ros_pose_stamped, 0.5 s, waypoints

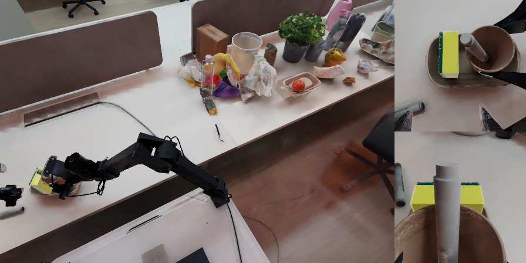R 331 229 94, 47 80 -37, 86 -50 0, 66. L 281 319 194, 53 -25 -81, -44 -90 -1, 56. Camera -202 -86 862, 51 -28 -82, -46 -89 1
right_pose: {position: {x: 0.3312, y: 0.2294, z: 0.0937}, orientation: {x: -0.718, y: -0.414, z: -0.485, w: 0.279}}
right_gripper: {position: 0.0656}
left_pose: {position: {x: 0.2811, y: 0.3194, z: 0.1943}, orientation: {x: 0.928, y: -0.214, z: 0.299, w: 0.065}}
left_gripper: {position: 0.0557}

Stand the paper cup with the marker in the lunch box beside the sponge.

right_pose: {position: {x: 0.3327, y: 0.2287, z: 0.0809}, orientation: {x: -0.717, y: -0.412, z: -0.488, w: 0.279}}
right_gripper: {position: 0.0642}
left_pose: {position: {x: 0.2811, y: 0.3194, z: 0.1942}, orientation: {x: 0.928, y: -0.214, z: 0.299, w: 0.065}}
left_gripper: {position: 0.0559}
